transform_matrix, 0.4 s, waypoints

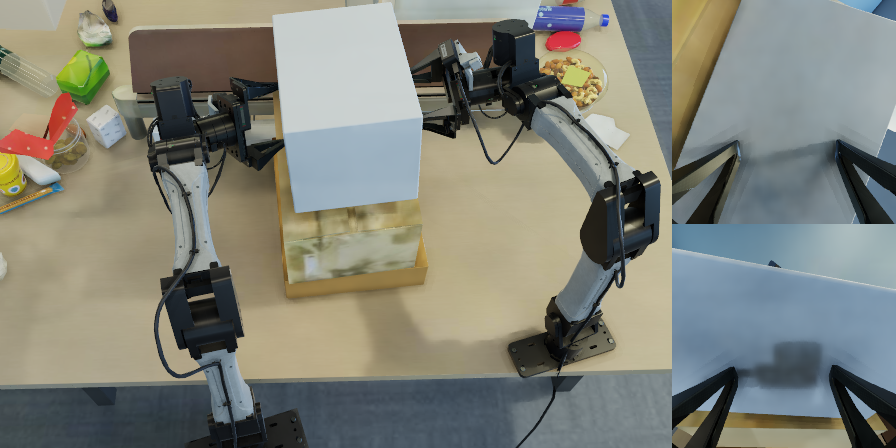R 378 -113 370, 19 97 -13, 98 -18 4, 97. L 421 115 360, 21 -96 -19, 48 -7 88, 98. Camera -350 255 1276, 50 -16 -85, -30 -95 0
right matrix: -0.019 0.982 0.189 0.378 0.132 -0.185 0.974 -0.113 0.991 0.044 -0.126 0.370; gripper: 0.097
left matrix: 0.855 0.476 0.206 0.421 0.273 -0.074 -0.959 0.115 -0.441 0.877 -0.193 0.360; gripper: 0.098

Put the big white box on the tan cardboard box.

right matrix: 0.021 0.986 0.164 0.369 0.149 -0.166 0.975 -0.100 0.989 0.004 -0.150 0.355; gripper: 0.098
left matrix: 0.887 0.446 0.115 0.409 0.177 -0.100 -0.979 0.095 -0.425 0.889 -0.168 0.351
